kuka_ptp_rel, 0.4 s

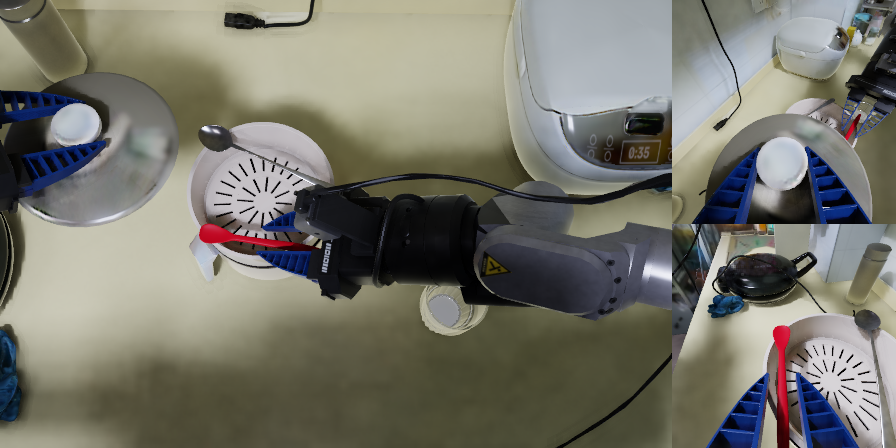R joints 108 -159 -98 -110 67 -14 46, 366 59 202, 15 85 -50, 98 -17 0, 27. L joints -17 70 9 -101 -65 -66 -40, 436 234 344, 44 -76 -47, -87 -50 -1, 44. Camera 167 3 874, 31 -2 -95, -1 -100 2

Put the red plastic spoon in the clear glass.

R: PTP_REL {A1 0.37, A2 -0.19, A3 -0.38, A4 0.18, A5 -0.02, A6 0.13, A7 -0.35}
R: GRIP(27.4)
L: GRIP(0.0)
